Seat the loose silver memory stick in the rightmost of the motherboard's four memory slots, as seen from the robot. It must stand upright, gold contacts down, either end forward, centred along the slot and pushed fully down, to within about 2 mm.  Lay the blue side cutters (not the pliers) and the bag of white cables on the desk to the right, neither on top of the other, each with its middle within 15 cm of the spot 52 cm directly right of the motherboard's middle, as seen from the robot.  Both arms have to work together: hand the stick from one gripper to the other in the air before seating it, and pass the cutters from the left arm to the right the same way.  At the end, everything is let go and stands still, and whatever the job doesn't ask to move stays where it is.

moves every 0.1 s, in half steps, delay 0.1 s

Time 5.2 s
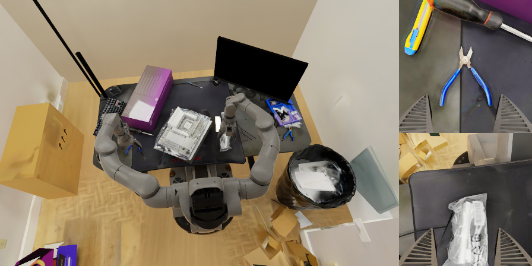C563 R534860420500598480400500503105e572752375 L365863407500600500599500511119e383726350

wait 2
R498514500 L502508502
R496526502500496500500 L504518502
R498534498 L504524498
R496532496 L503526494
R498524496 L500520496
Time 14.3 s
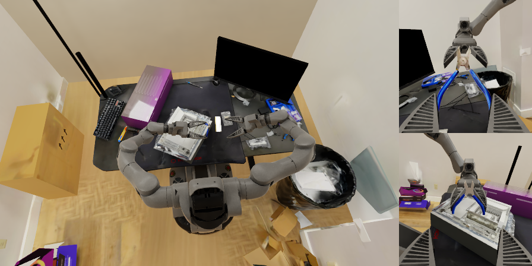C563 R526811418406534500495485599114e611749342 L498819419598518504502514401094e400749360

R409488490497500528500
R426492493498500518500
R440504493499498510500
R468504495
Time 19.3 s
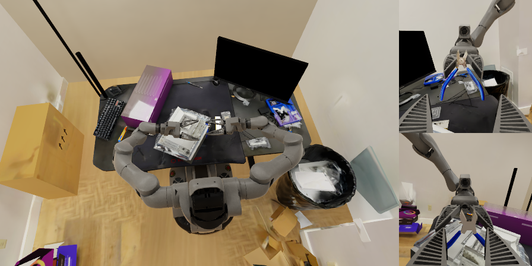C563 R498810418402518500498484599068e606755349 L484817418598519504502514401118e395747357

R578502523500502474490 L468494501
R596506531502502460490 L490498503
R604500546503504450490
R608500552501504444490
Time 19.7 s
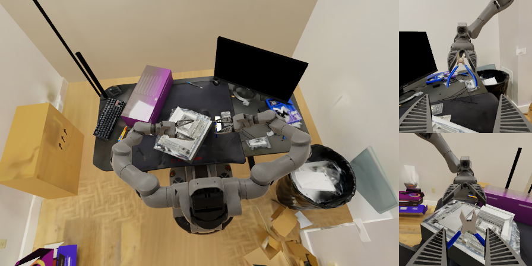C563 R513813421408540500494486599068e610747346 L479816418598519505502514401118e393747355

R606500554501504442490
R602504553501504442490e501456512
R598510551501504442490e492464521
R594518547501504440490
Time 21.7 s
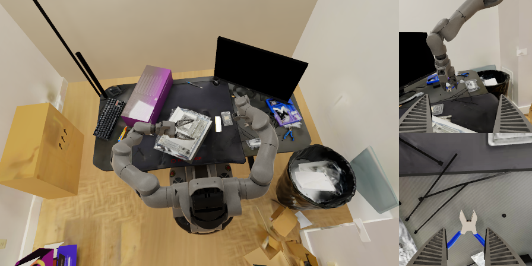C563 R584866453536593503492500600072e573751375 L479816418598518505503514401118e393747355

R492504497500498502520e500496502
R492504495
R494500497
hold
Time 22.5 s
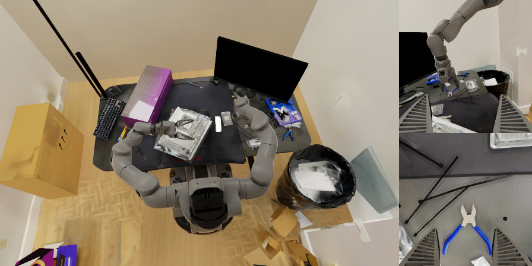C563 R583867452535594503491500600095e573751375 L479816418598518505503514401118e393747355

hold
hold
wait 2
R494476499498496500500
R488452499498492500500
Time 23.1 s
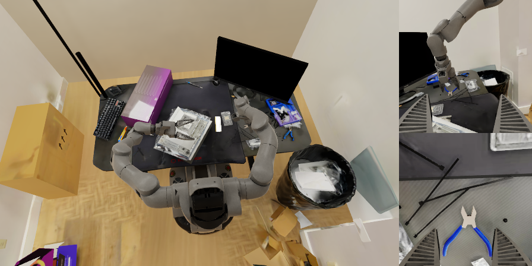C563 R582867452535594503491500600095e573750375 L479816418598518505503514401118e393747355

R468436501498474502500
R450432501498460502500
R428442501498448504500
R417452503497440506500
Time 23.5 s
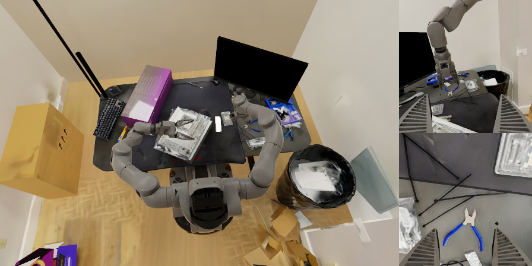C563 R574856451533594508470503595095e579739376 L479816418598518505503514401118e393747355

R414464500495438506493
R414472500495438506493
R412484496496438504486
R414490494496438504486
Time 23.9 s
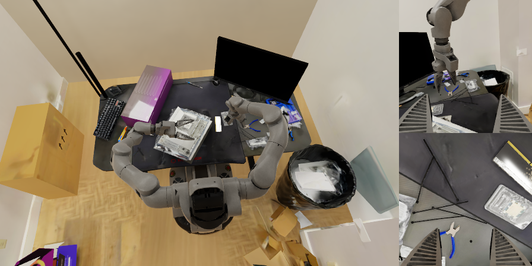C563 R556850451523596517433503574085e582730375 L479816418598518505503514401118e393747355

R412498494494438503486
R412504494494438503488
R416516494494438503492
R418524493494440503500
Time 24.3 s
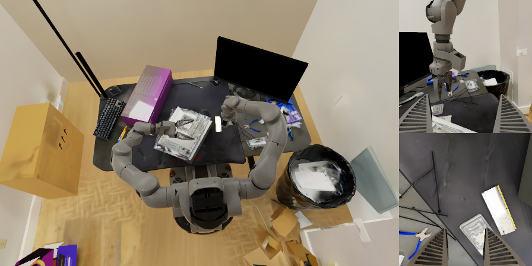C563 R538850450511597522408502538063e580727376 L479816418598518505503514401118e393747355

R429538489494446503500
R435548488496452502500e465540511
R457556488496468500500e471548507
R475562488496482500500
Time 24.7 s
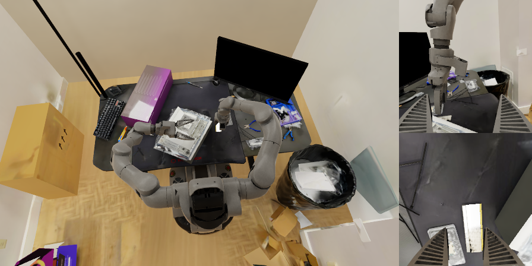C563 R524856450501598522400500504062e574731379 L479816418598518505503514401118e393747355

R491540491498492500500
R495516493
R500504498
hold
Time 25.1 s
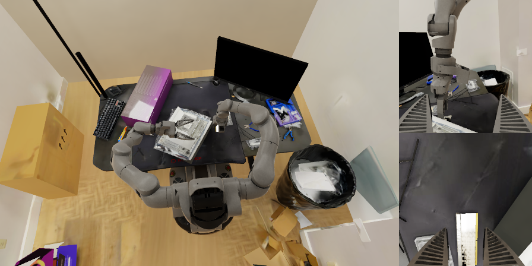C563 R522862449500598521400500498062e571736379 L479816418598518505503514401118e393747355

hold
R500512498
R498520498
R498524498
R500524500
R500520502
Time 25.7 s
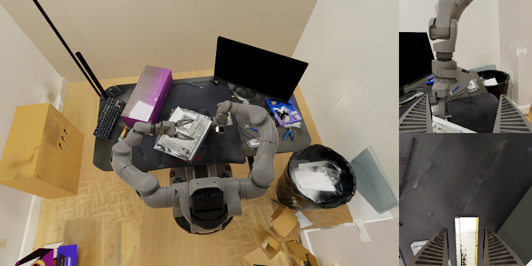C563 R522866448500598521400500498062e570738379 L479816418598518505503514401118e393747355

R502514502
R502510500
R502508500
R502504502
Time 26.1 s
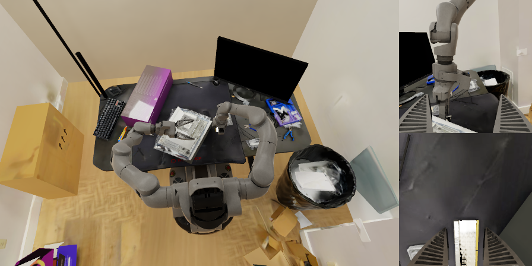C563 R522868448500598520400500498062e570740379 L479816418598518505503514401118e393747355

R502502502
R502502502
R502502502
R502502502
R502502502
R502502502
R502502502
R502502502
R502502502
R502502502
R502502502
R502502502
hold
R502500502
R502500502500498500495
R502500502500498500495
R504500500500500500489
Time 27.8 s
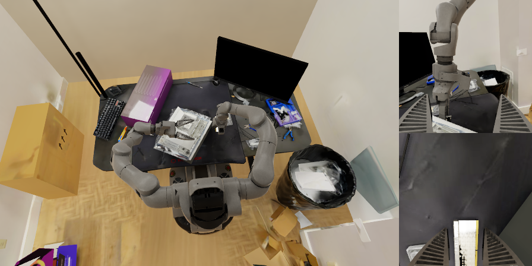C563 R522868449499598521400500497058e569740379 L479816418598518505503514401118e393747355

R504502498500500498489
R502500498500500498489
R500500500500500500489
R504500500500500500489
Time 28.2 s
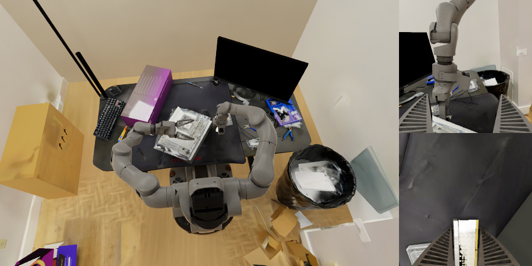C563 R522868449500598521400500497042e569740379 L479816418598518505503514401118e393747355

R504500500500500500489
R502500500500500500495
R502500500500500500495
R502500500500500500495
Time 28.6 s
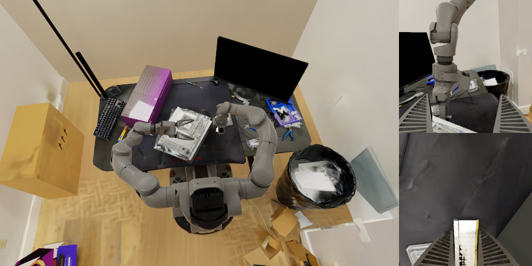C563 R522868449500598521400500497040e570740379 L479816418598518505503514401118e393747355

R502500500500500500505
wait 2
R506474501
R510450501
R508416505496508504500
R504396504493516505500
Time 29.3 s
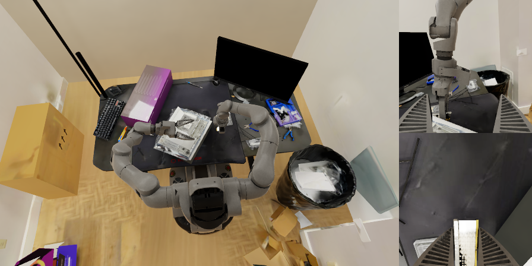C563 R523862448500598520400500498040e572736379 L479816418598518505503514401118e393747355

R495386508489532511500
R491386505482546516500
R493402509480552518500e506496499 L500496500510502503493
R491420509480552516500e504506498 L502492500519504508493
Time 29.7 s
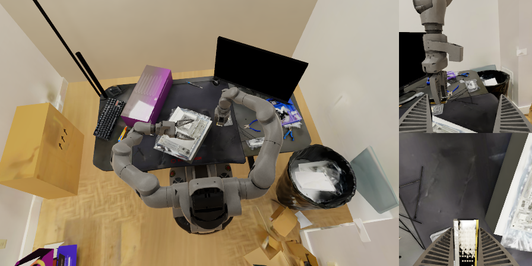C563 R522841448495599509403493524040e574729379 L479816418598518505502515401117e393747355

R494442501478554516500 L502488502527506512486
R492448503478554518500 L501482506533506513486
R492452503478554518500 L501478508539508516486
R492456501478554516500 L501478508541508518486
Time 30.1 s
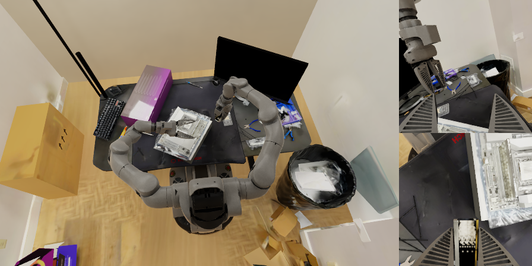C563 R520829447484599497421489560040e575730379 L480815418596526505496534406096e391742356

R490460501480554516500 L503474510543508516486
R490462503480556516500 L503472510543508516486
R490460501478556518500 L503474510543508516486
R488460503478554518500 L501474512543506518486
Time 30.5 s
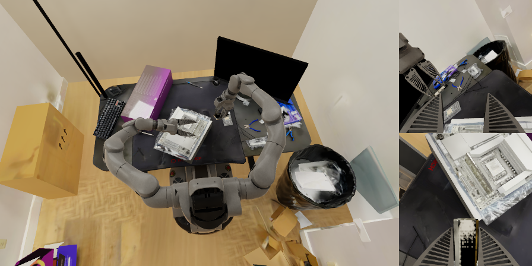C563 R517821447470595491451493587040e578730377 L481812418593536508484559421073e388733354

R490464503478554518500e521480490 L503474516543506518486e461462462
R488464501478554518500e527476488 L502474518543506518486e462472458
R489462507480554516500 L501486512541506518486
R489466505478554516500 L501488510543506518486
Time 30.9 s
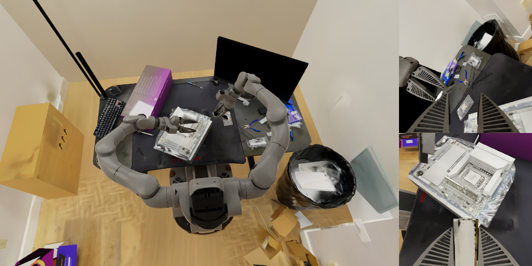C563 R515815446454588490488505599040e582727375 L482808420588545515470577444049e381725348

R490470503478554516500 L505480516545506516489
R490472503480554516500 L505478516543506516495
R490472501480554518500 L507480517543506518500
R492474501478554518500 L507480517545506518500
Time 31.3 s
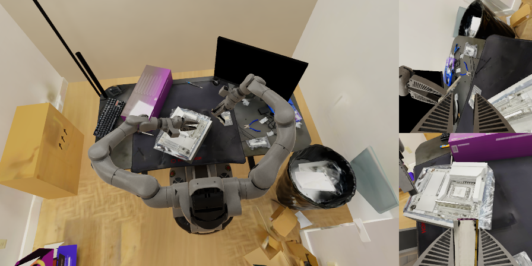C563 R512810447441581497525521595040e589726371 L484806421583550524457585471035e376721341

R494478501476554516500 L509478517545506516500
R494482499478554516500 L510480517543506516500
R494488497478554516500e541532464 L512480517543506516500
R496492496476552516500e542538462 L514480519543506516500
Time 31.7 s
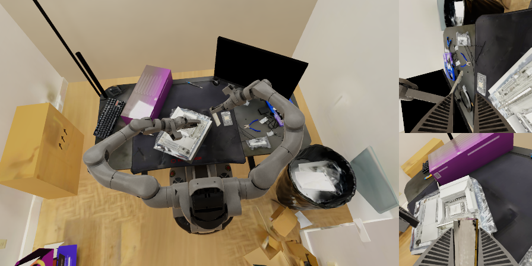C563 R509804448433573511555539574040e597728366 L486804423578551535445584500035e373720335

R501508488476548516500 L518482520543506516500
R501508492479546514500 L520486520543508516500
R502502500489526509500 L513490511525504508500
R504498504500508502500 L506494505508500501500e496512496
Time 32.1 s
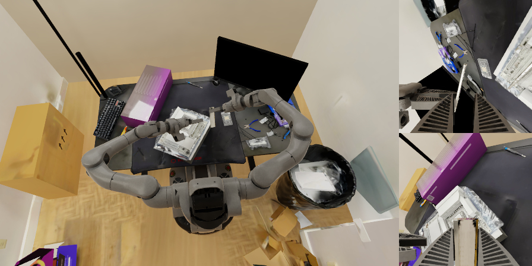C563 R508805446431569522569555546040e604733359 L489802427575549545437573525035e372721333

R499494506 L500498504
R497492506 L498508496
R497492506 L498504498
R497492506 L498502500
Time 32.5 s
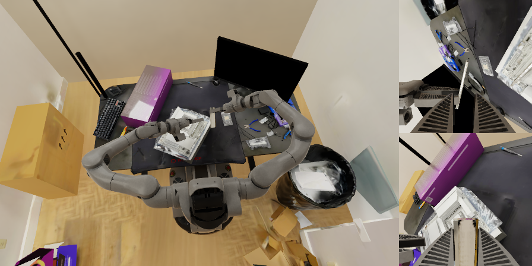C563 R508805446431569523570555545040e604734358 L489801427575548546437573527035e372722333

R498494504
hold
hold
hold
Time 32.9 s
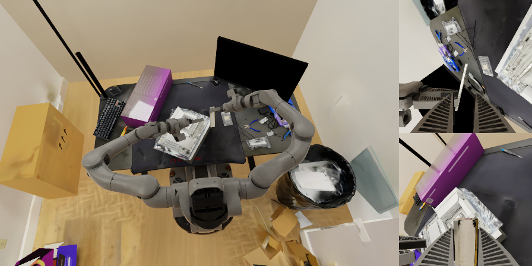C563 R508805447431568524570555545040e605734357 L489801427575548546437572527035e372722333

R498502500494512503500 L509500509513504507500
R496504500489522509500 L521500516529506513500
R500508498493514505500 L534500521531506511500
R504510496 L538506522525504508500
R502506496 L538512522516502505500
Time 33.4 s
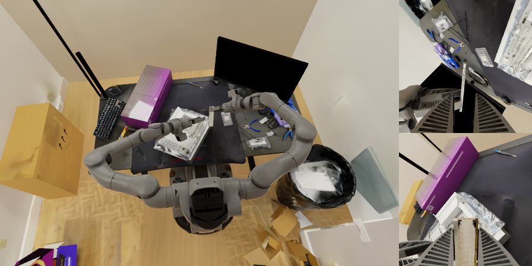C563 R507804447431567528572560536040e606735355 L493801431572545552432561542035e373724336

R500506496 L537514517506502503500
R500506496 L521510512
R500506496 L508502505
R500504498
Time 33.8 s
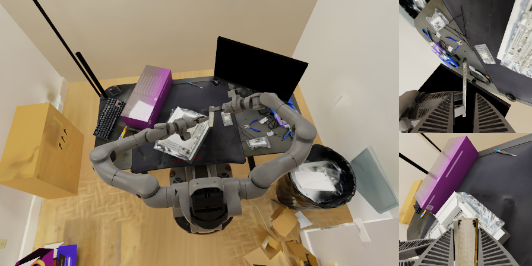C563 R507804447431567527572560536040e606735355 L498804434572545553431557545035e376726341

hold
hold
hold
hold
hold
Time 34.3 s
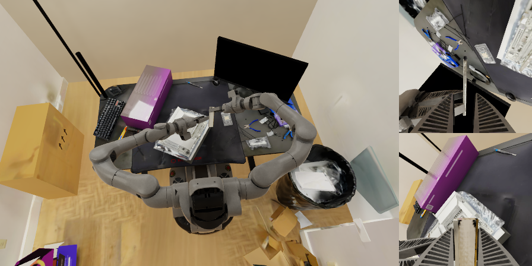C563 R507805447431567527572560536040e606735355 L498803434572544553431557545035e376726341

hold
L511508507502500500493
L523516512502500500493
L527522514500500500493
L527522514
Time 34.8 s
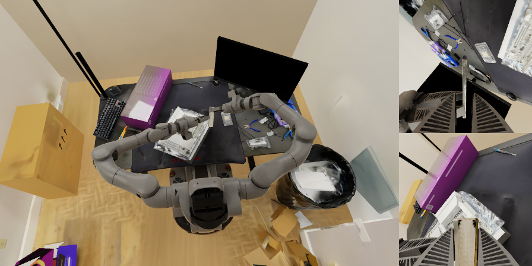C563 R507805447431567527572560536040e606735355 L500805436572544554431557546028e378727343

L517512508
L508504501
hold
hold
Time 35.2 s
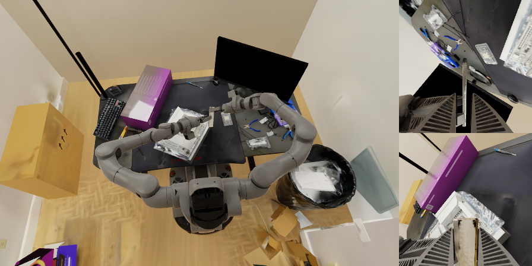C563 R507805447431567527572560536040e606735355 L503808437572544554431557546025e380729346

hold
L500498502502500500493
L500498502502500500493
L500500500500500500487
L500500500500500500489
L500500500500500500492
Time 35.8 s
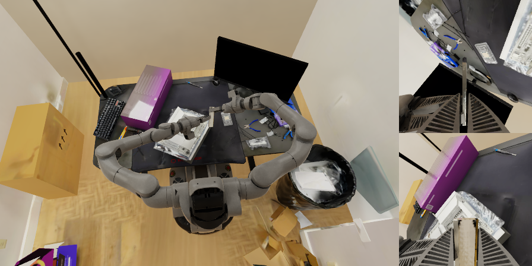C563 R507805447431567527572560536040e606735355 L503807437572544554431556546009e380729346

L500500500500500500494
L500500500500500500495
L500500500500500500495
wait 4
R500500500500500500531
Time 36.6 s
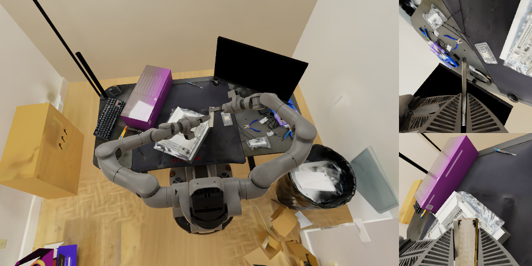C563 R507805447431567527572560536040e606735355 L503807437572544554431556546006e380729346

R500500500500500500531
R500500500500500500518
hold
hold
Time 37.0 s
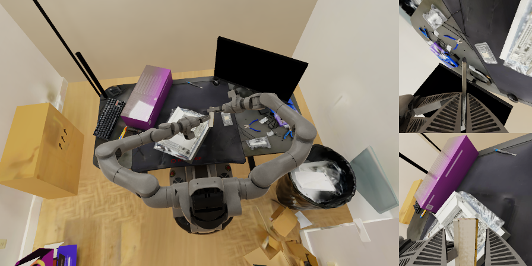C563 R507805447431567527572560536068e606735355 L503807437572544554431556546006e380729346

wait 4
R517484493
R533468487
R548448480
R554436479
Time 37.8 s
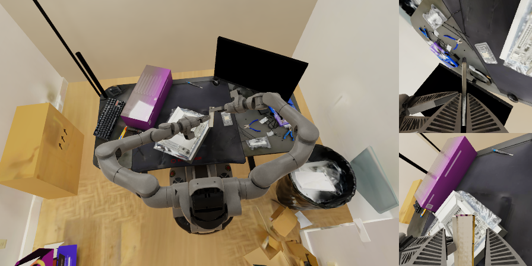C563 R512802445431567527572560535068e608734353 L503807437572544554431556546006e380729346

R550440482 L478500500497500506494
R542450484 L456500500495502510494
R523470490 L446500499490502523494
R506486497 L446502499487504533494
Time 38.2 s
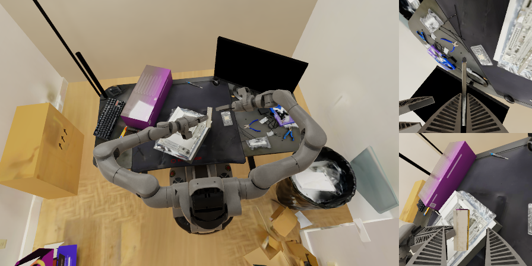C563 R521793442431567527572560535068e612731348 L498809437569550552428554545006e380725345

R498494498 L458498498484506541494
R498494500 L466498499482508547494
R500494500 L476500496481510551494
R500494500 L482506496481510553494
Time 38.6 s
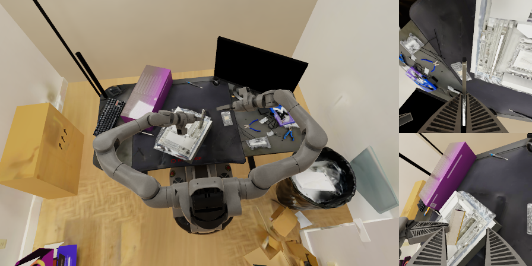C563 R521792441431567527572560535068e612731347 L488812436552574542416536540006e386713350

R500494500 L488516495481510553494e610450570
L491526493481510553494e629464566
L497544488482510545494
L499556490484510539494
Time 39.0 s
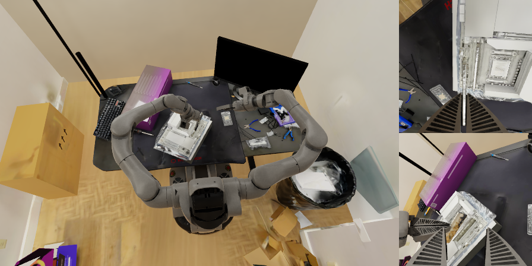C563 R521791441431567527572560535068e612731347 L484817435523593528409510541006e407704363

L501560492490506521494
L507560495495504508494
L499560494
L500554496
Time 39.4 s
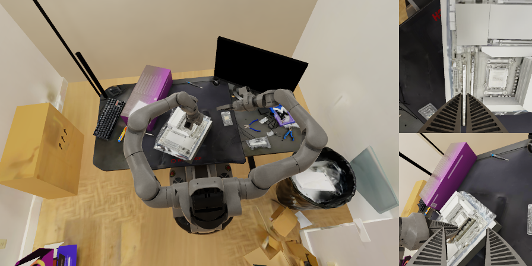C563 R521791441431567527572560536068e612731347 L484828434511597522410500544006e422707369

L500532498
L500514498
hold
hold
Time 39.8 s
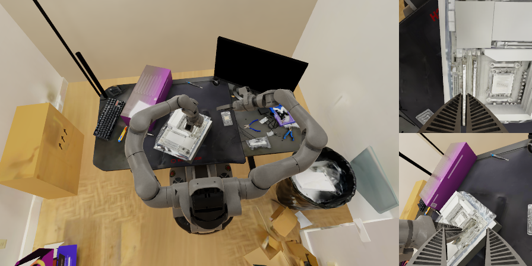C563 R521791441431567527572560536068e612731347 L485833434511597521410501544006e422710370

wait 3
L500506498
L500512498
L500512496
L502510496
